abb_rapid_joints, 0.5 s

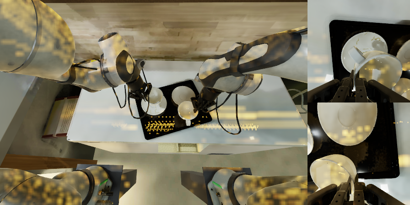R joints 11 2 -1 -151 22 137 -12, 345 -196 90, -26 21 -94, 3 -97 -23, 8. L joints -12 8 -11 -142 -32 143 -17, 402 78 107, -15 -31 -94, 36 -90 24, 6. Camera 84 19 709, 44 2 -90, 2 -100 -1
T_ROB_R: MoveAbsJ [11.5,1.9,-1.0,-151.2,22.3,136.8,-12.0], vmax, fine, tool0;
T_ROB_R: g_MoveTo 8.0;
T_ROB_L: MoveAbsJ [-12.5,7.6,-10.7,-141.7,-32.2,142.6,-16.6], vmax, fine, tool0;
T_ROB_L: g_MoveTo 5.8;

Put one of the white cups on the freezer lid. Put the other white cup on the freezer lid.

T_ROB_R: MoveAbsJ [10.4,2.0,-1.4,-151.2,21.6,136.7,-13.0], vmax, fine, tool0;
T_ROB_R: g_MoveTo 0.0;
T_ROB_L: MoveAbsJ [-11.8,6.4,-10.0,-143.0,-31.9,142.1,-15.4], vmax, fine, tool0;
T_ROB_L: g_MoveTo 0.3;
